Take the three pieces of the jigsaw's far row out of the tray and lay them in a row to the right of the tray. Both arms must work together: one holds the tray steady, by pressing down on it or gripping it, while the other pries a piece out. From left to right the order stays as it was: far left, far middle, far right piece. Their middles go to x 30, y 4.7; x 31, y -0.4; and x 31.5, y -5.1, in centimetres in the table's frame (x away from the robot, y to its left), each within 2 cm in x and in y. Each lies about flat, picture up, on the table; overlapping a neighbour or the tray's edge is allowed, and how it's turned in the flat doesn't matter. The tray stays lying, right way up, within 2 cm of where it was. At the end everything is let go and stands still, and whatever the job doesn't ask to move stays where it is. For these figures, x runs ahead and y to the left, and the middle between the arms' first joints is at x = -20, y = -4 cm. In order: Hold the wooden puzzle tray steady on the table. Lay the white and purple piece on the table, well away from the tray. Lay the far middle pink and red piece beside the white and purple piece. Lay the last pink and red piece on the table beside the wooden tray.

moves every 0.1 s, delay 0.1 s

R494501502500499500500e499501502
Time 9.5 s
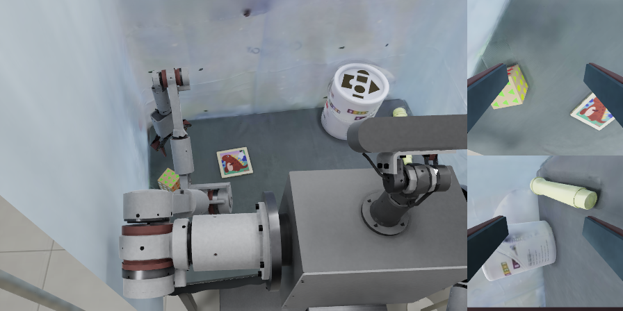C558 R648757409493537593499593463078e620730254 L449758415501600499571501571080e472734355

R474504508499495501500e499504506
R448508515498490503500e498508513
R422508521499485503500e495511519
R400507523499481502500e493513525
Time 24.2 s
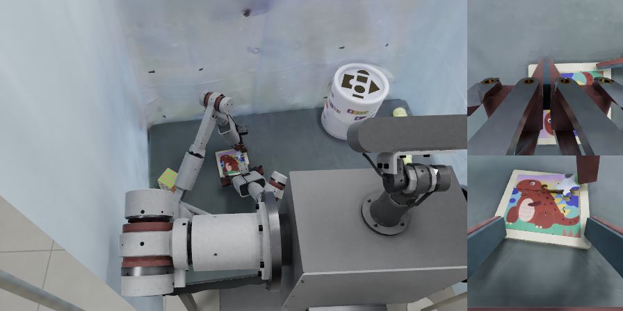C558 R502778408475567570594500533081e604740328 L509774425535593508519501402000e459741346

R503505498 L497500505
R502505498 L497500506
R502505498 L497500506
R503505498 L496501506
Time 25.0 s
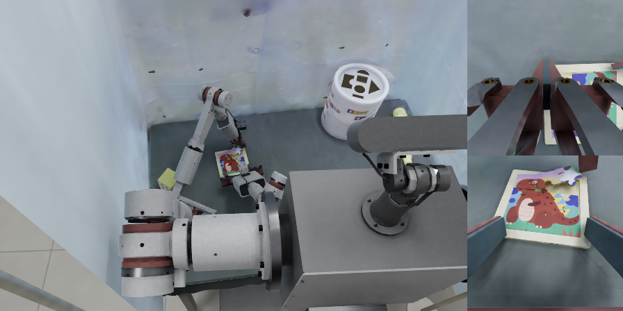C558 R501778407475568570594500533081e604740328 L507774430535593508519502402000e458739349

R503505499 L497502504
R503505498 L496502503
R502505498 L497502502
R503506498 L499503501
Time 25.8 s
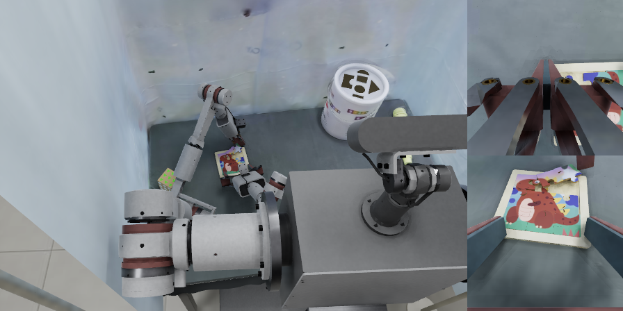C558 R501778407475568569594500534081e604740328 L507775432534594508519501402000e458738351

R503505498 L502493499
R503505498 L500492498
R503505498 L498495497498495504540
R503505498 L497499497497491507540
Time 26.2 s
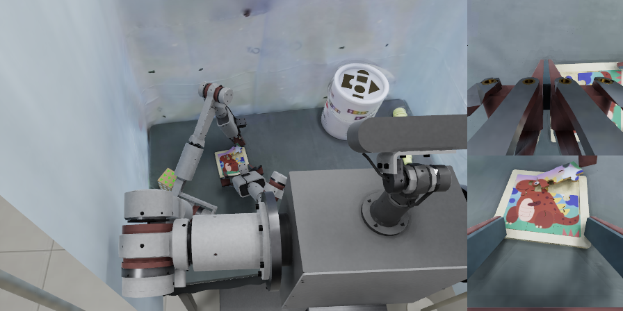C558 R501778407475568569594500533081e604740328 L506773431531595507522500403008e460738352

R503505499 L499500497498492506539
R503505499 L500500497498493506519
R503505498 L499500497497493506505
R503506498 L499499497498493505500
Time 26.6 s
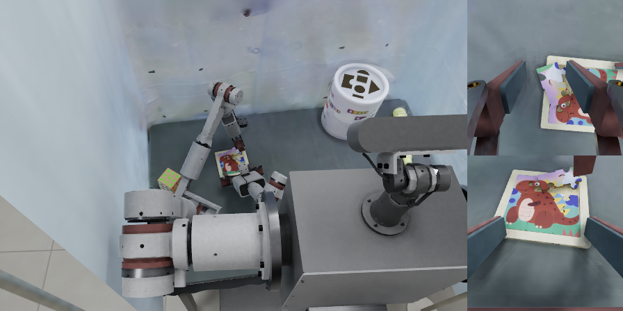C558 R501778407475568569594500533081e604740328 L504773430520598507534499406046e463737353

R503506499 L499499498498494505500
R503505499 L499500498498495505500e498496506
R503505498 L500499498499495504500e496497505
R502505498 L499500498499495504500
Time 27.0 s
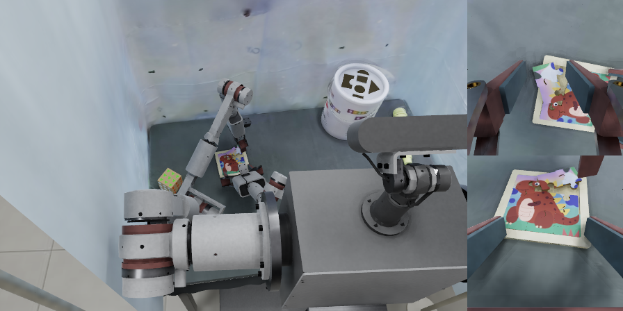C558 R501778407475568569594500533081e604740328 L505773429514599505541499409046e465736355

R503505499 L498500499498495504500
R503505498 L499500498498495504500
R503505498 L500499499499496503500
R503506499 L500500498499497503500e496497505
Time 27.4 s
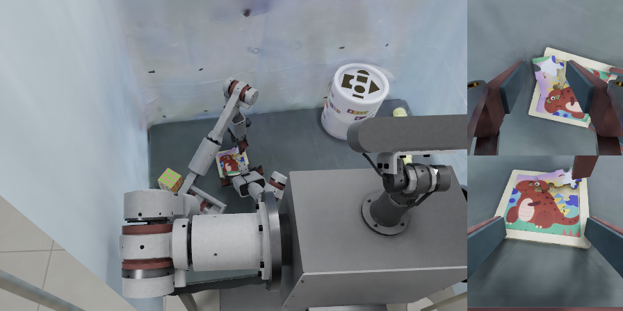C558 R501778407475568569594500533081e604740328 L503773428507600504549500413046e465735356

R503505499 L499500498499496503500e495496506
R503505498 L497500499499495504500
R503506498 L498500499498495504500
R503505498 L499499498498495504500
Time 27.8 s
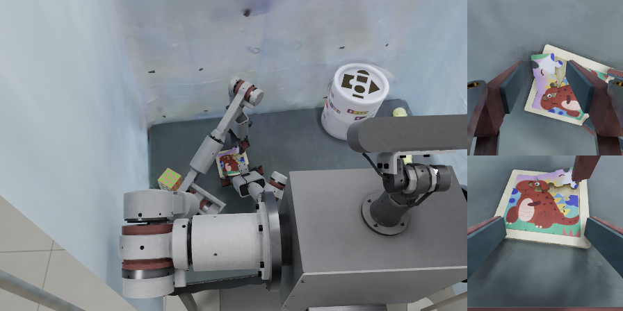C558 R501778407475568569594500533081e604740328 L503773427502600502554501416046e465734358

R503505498 L500499498499496503500
R503505499 Le496498503
R502505499 Le494498503
R503505498 L498500501
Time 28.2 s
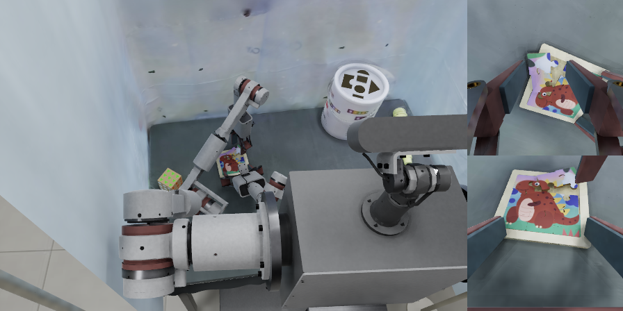C558 R501778407475568569594500533081e604740328 L503773426498600500557501418046e467733359

R503506498
R503506498
R503505499
R503505499
R503505498
R503505498
R503505499
R503505499
R503506498
R503506498
R503505499 L499505501500499500500
R503505498 L498509501500497500500
R503505498 L498508501
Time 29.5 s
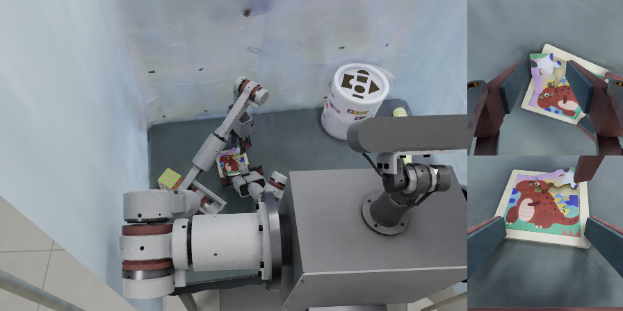C558 R501778407475568569594500533081e604740328 L503774427498600501559501419046e466733359

R503505499 L500507500
R503505498 L500507500
R503505498 L500506500e492499501
R502505498 L500505500e491499502
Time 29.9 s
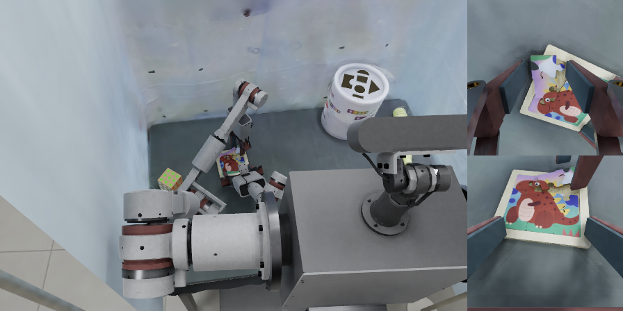C558 R501778407475568569594500533081e604740328 L503777427499600500559501420046e465733358

R503505499 L498504500
R503506499 L499504500
R503506498 L500502499500500500483
R503505498 L500500500500499500482
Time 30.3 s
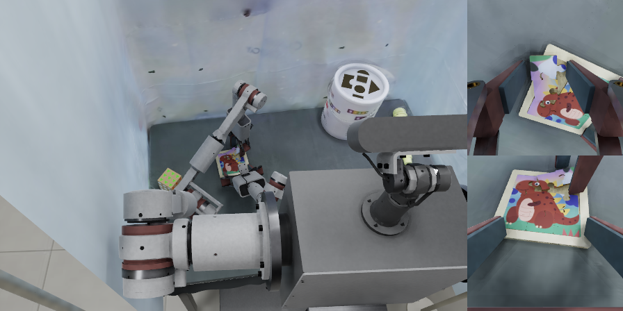C558 R501778407475568569594500533081e604740328 L503778427499600500559501419044e463733358

R503505499 L500500500500499500487
R503505499 L495504499500498501494
R503505498 L499501499500500500494
R503505498 L499501500500500500494
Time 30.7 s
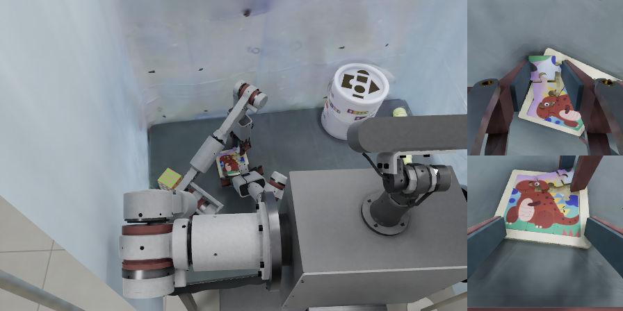C558 R501778407475568569594500533081e604740328 L504778427499600501559501419036e464733359

R503505498 L500496501500500501504
R503505499 L501491501
R503505499 L501488501
R503505498 L501487501
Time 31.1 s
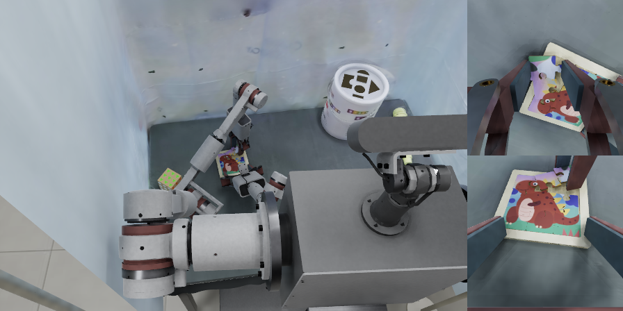C558 R501778407475568569594500533081e604740328 L502776427497600500560502420036e464732359

R503506498 L501488500e496495507
R503506499 L501493500e495496505
R503505499
R503505498
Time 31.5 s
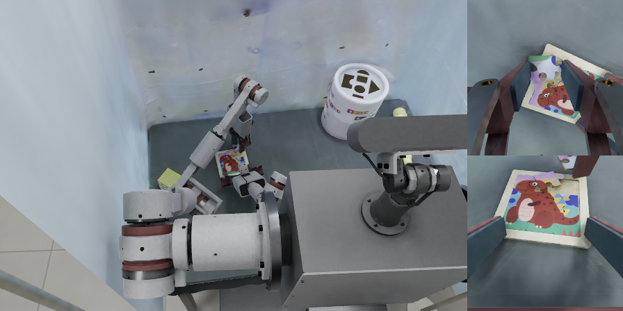C558 R501778407475568569594500533081e604740328 L503773427498600500560501420036e463731362

R503505498
R502505498
R503505499
R503505499
R503506498
R503505498
R503505498
R503505499
R503505499
R503505498
R502505498 L508499503500502499500e501497504
R503506499 L528498507501507498500e503489513
R503506498 L552495511502513497500e506479524
R503505498 L568493510501518496500e509469533
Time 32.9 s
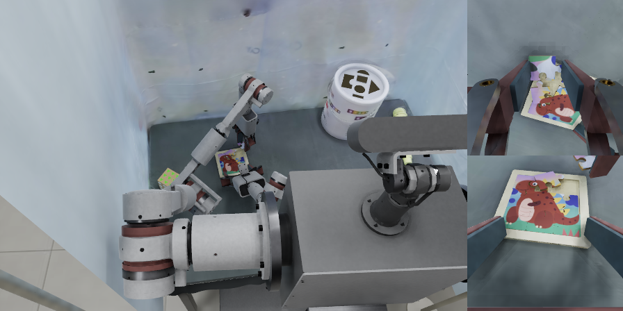C558 R501778407475568569594500533081e604740328 L511772429500600501553501415036e464727365

R503505499 L574494506501520497500e512460538
R503505499 L569498501500518499500e513454538
R503505498 L555503499500515501500e513450536
R503505498 L540506499500511502500e512450531
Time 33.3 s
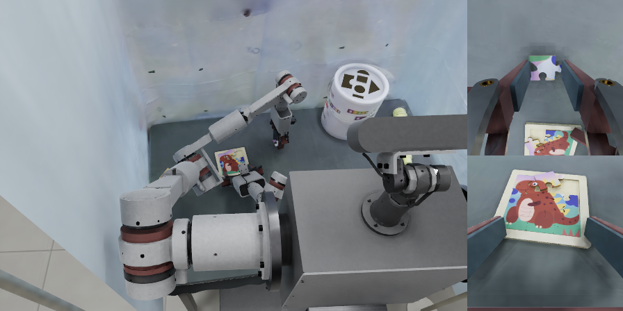C558 R501778407475568570594500533081e604740328 L542771430505600501528499404036e469711380

R503505499 L523508503500507504500e512451527
R503505498 L512507509501503503500e511458520
R503506498 L505505510501501503500e507461517
R503506499 L502503506e501463516
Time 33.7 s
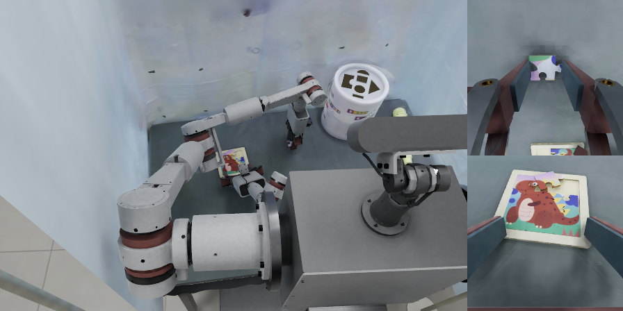C558 R501778407475568569594500533081e604740328 L551775432500600500521500402036e475697388

R503505499 L501501502e494465516
R503505498 Le492466516
R503505498 Le492465516
R502505498 Le492465516
R503505498 Le492465516
R503505499 Le492466516
R503505499 Le492465516
R503505498 Le492465516
R503505498 Le492465516
R503505499 Le492465516
R502505499 Le492465516
R502506498 Le492465516
R503506498 Le492465516
R503505499 Le492465516
R503505498 L500504500
R503505498 L500508500
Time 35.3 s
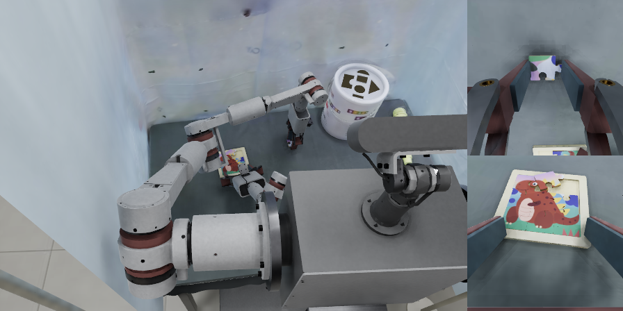C558 R501778407475568569594500533081e604740328 L552775433500600501520501402036e477697388

R503505499 L500507501e506517490
R503505499 L500506500e508520487
R503505498 L502506497
R503506498 L500506499
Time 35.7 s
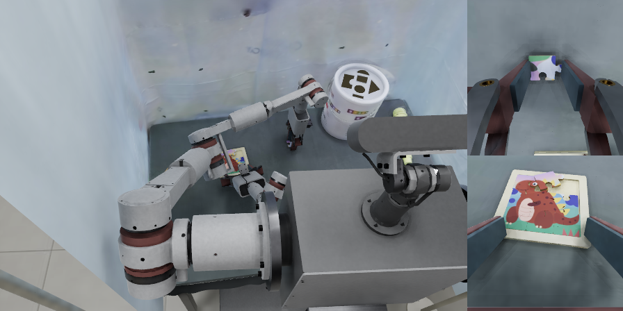C558 R501778407475568569594500533081e604740328 L552778433500600501520501402036e479702385

R503505499 L500503500500500500514e505510493
R503505498 L500500499500500500512e505509494
R503506498 L502501497500500500508
R503505499
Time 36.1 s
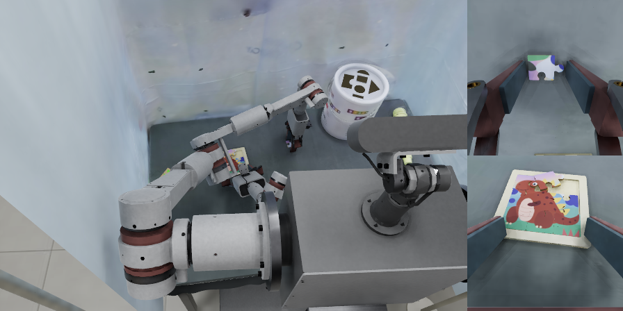C558 R501778407475568569594500533081e604740328 L551779434499600501520501402046e480705383

R503505498
R503506498
R503505499 L500494500
R503505499 L500488500
R503505498 L500486501
R503505498 L500486501e508508493
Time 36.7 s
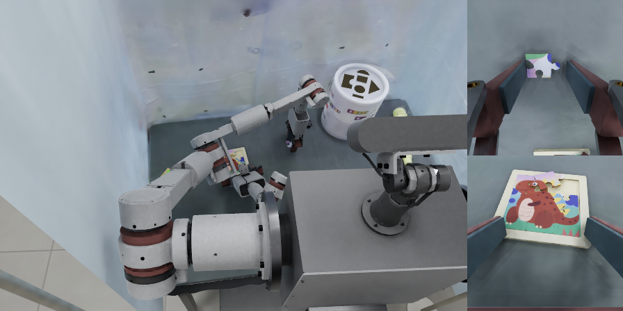C558 R501778407475568569594500533081e604740328 L551777433499600501519501402046e480705383

R503505499 L500487501e509510492
R503505498 L504494498
R503506498 L501498500
R502505499
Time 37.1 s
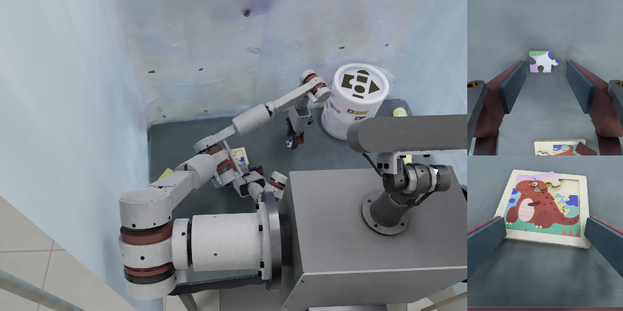C558 R501778407475568569594500533081e604740328 L551773433499600501520501402046e482707381

R503505498
R503505498
R503505499
R503506498
R503505498
R503505499
R502505499
R502505498
R503506498
R503505498
R503505499 L496500499499498499500e497505497
R503505499 L483499497499495498500e490517490
R503505498 L465498495499491498500e481532481
R503506498 L445499493499486498500e475541471
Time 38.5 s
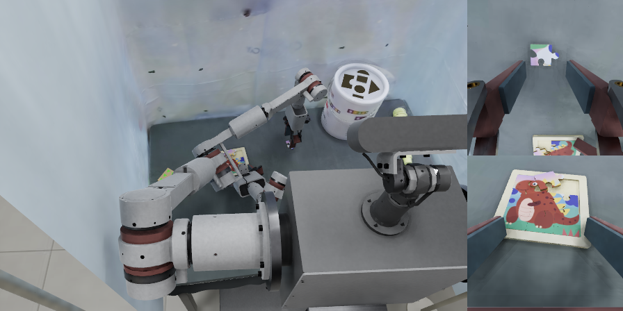C558 R501778407475568569594500533081e604740328 L544771432501600500526500404046e478714376

R503505498 L424502491500480499500e470547463
R503505499 L410504486500477500500e469545458
R503505499 L408505481499477502500e472538458
R503506498 L421505479499480503500e479528465
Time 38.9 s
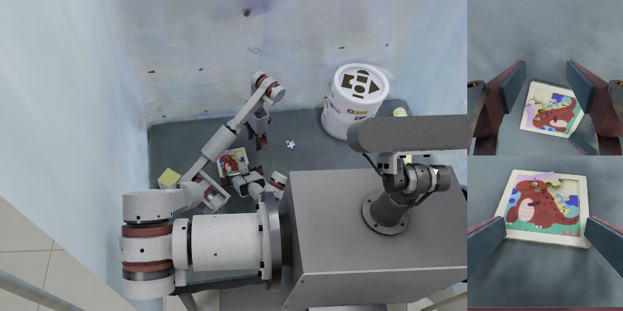C558 R501778407475568569594500533081e604740328 L513771428500600501551500414046e469728364

R502505498 L452504484500488502500e487517477
R503505498 L482502493500495501500e495506491
R503505499 L497501498
R503505499
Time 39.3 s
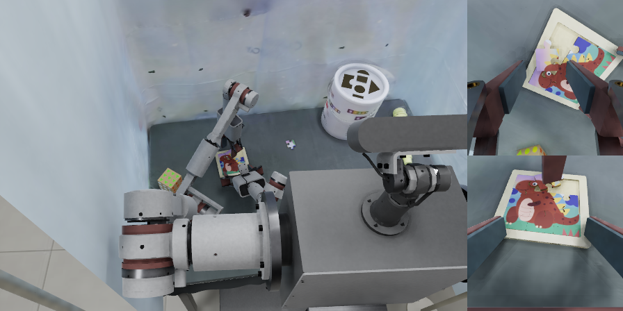C558 R501778407475568569594500533081e604740328 L495773422497600500564501423046e463735355

R503506498
R503505498
R503505498
R503506499
R503505499
R503505498
R503505498
R503505498
R503506499
R503505499
R503505498
R503505498 L501503499499500499491
R502505499 L502506499499500499491
R502506499 L502507499499500499494
R503505498 L502507498
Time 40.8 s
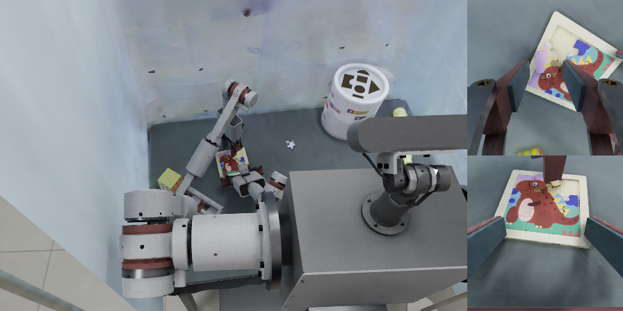C558 R501778407475568569594500533081e604740328 L496774423499600499565500424038e463736355

R503505498 L501507498
R503506498 L501508499
R503506499 L500507500e493500501
R503505499 L500506500e492499501
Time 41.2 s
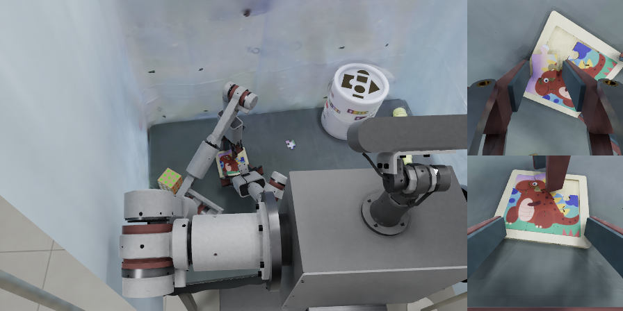C558 R501778407475568569594500533081e604740328 L496776422500600499565499424038e463736354

R503505498 L498504500
R503505498 L499503500
R503505498 L500502500500501500483
R503505499 L500500499500501500483
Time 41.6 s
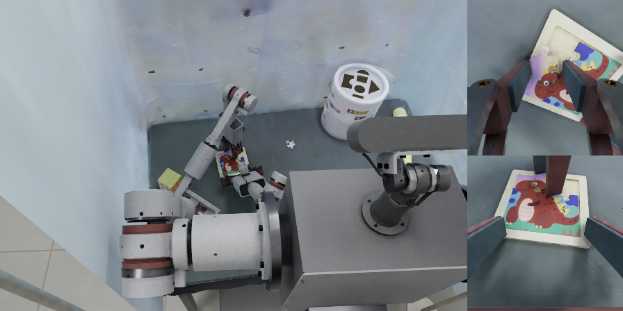C558 R501778407475568569594500533081e604740328 L496778423499600499565500424035e461736354

R503506499 L500500500500500500488
R503505498 L500501499499500500494
R503505498 L500501499499500500494
R502505498 L500500500500500500494
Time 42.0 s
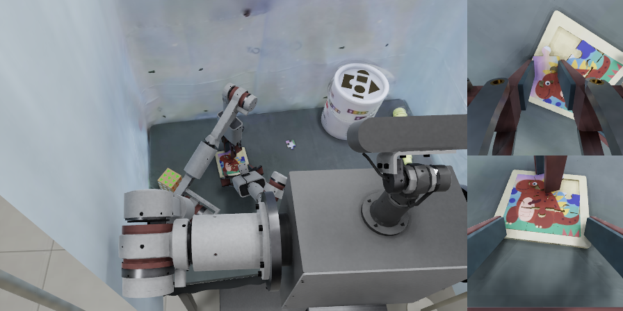C558 R501778407475568569594500533081e604740328 L496777423500600499565500424027e461736354

R502505498 L501496501500500500504
R503506499 L502492501
R503505499 L502488501
R503505498 L501486501
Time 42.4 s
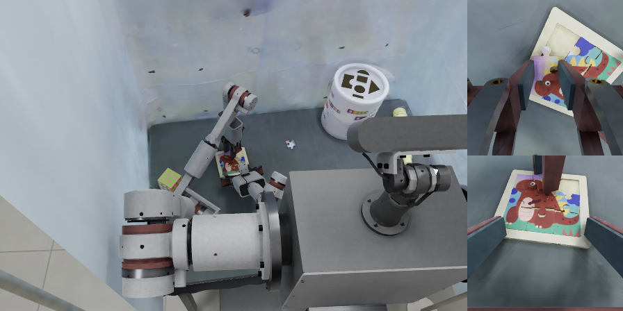C558 R501778407475568569594500533081e604740328 L496776422499600498564499423027e462735355

R503506498 L500487501
R503505499 L500493501
R503505499
R503505498
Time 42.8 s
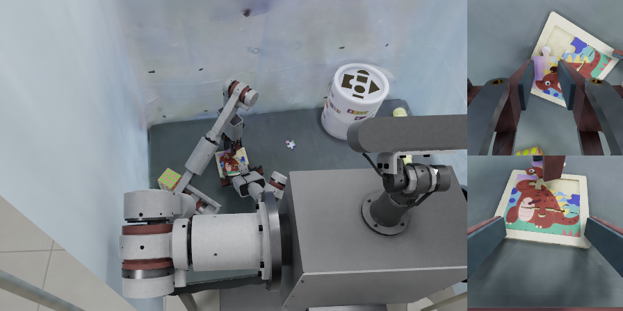C558 R501778407475568569594500533081e604740328 L496773422499600498564499423027e462734357

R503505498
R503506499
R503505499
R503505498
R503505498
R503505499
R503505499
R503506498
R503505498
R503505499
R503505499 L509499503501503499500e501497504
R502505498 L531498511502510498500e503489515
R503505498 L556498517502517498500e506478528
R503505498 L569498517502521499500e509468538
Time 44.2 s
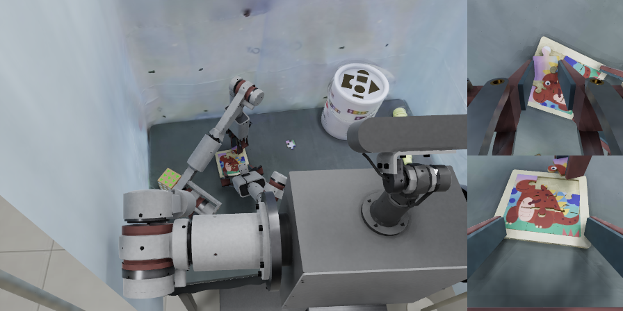C558 R501778407475568569594500533081e604740328 L506772426501600500556499417025e463731361

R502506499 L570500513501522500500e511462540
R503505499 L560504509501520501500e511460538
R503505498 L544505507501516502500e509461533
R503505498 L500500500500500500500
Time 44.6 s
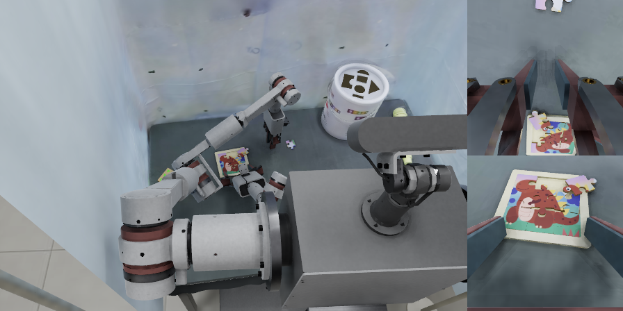C558 R501778407475568569594500533081e604740328 L534773430503600501529500404021e467717376

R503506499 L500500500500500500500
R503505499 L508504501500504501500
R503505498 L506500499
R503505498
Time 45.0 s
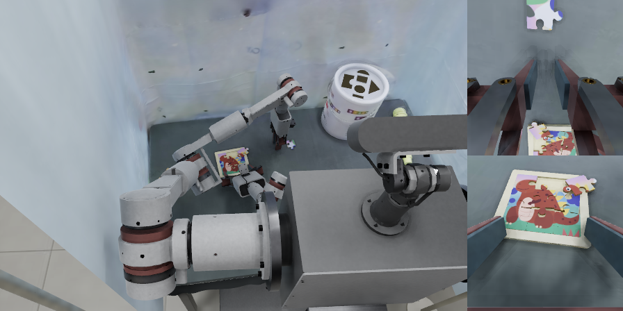C558 R501778407475568569594500533081e604740328 L538774430502600500526500403021e467713379

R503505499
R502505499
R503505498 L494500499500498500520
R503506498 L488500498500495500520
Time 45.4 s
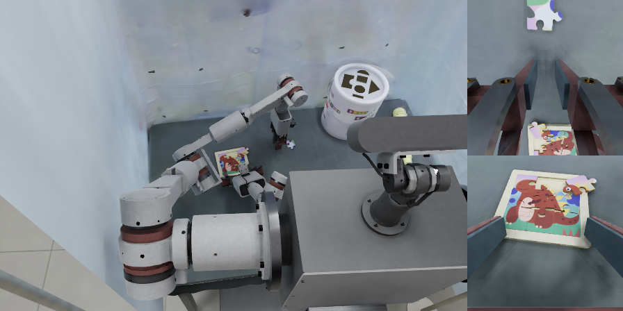C558 R501778407475568569594500533081e604740328 L537773430502600501526500403024e467713379

R503506498 L486500498500494500513
R503505498 L486500497500494501500e499514489
R503505499 L486500497500494501500e501515488
R503505499 L493501498499496500500
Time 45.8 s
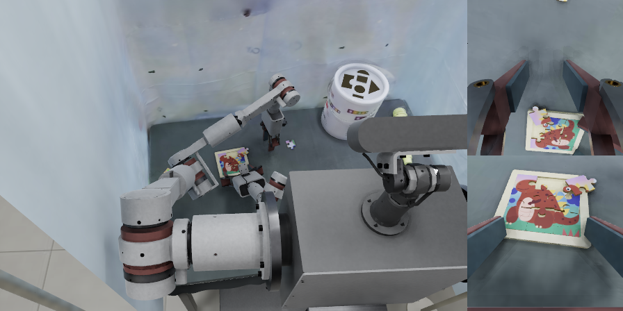C558 R501778407475568570594500533081e604740328 L530774429500600501535501406040e464717376

R503505498 L493500498500496500500
R503505498 L488499498500495500500
R503505499 L487499498500495500500
R503505499 L485501497500494501500e496509492
